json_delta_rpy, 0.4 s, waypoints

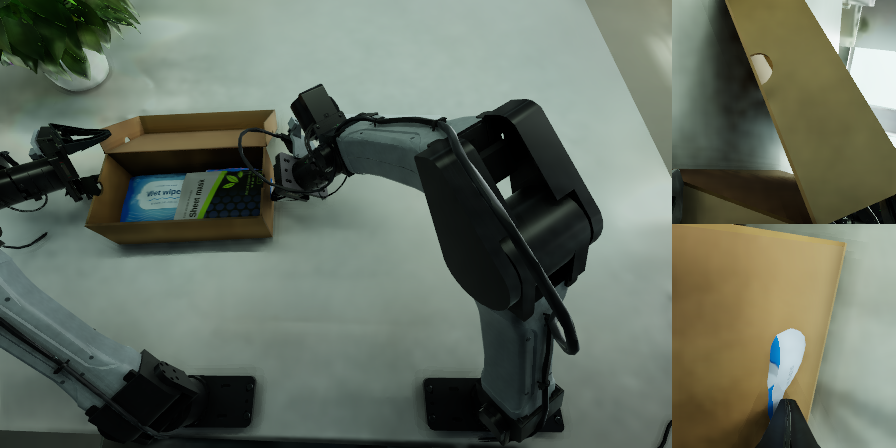R 349 122 38, -4 70 -71, 16 -70 -70, 0. L 411 437 74, 64 -69 -34, 28 -20 94, 97. Camera 59 -2 572, 39 2 -92, 1 -100 -1

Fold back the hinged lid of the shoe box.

{"right": {"position": {"x": 0.2, "y": -1.9, "z": -1.8}, "rotation": {"roll": -0.3, "pitch": 0.1, "yaw": -0.3}}, "left": {"position": {"x": 26.5, "y": -14.9, "z": 4.4}, "rotation": {"roll": 0.2, "pitch": -0.2, "yaw": 0.2}, "grip": 0.99}}
